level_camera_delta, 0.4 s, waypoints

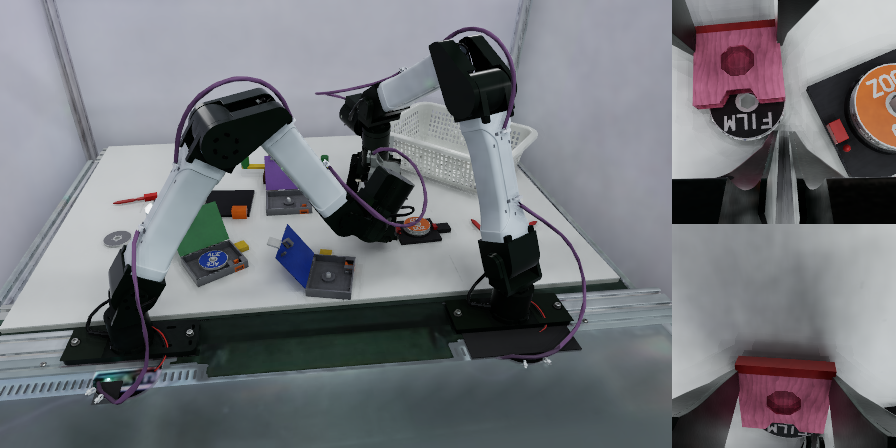R 85 588 946, 3 97 24, 99 1 -15, 62. L 98 588 858, 21 39 90, 98 -2 -22, 12. Camera 607, 0 56 83, 100 0 0

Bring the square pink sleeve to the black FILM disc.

R501501477493499500460 L486497523503492501501
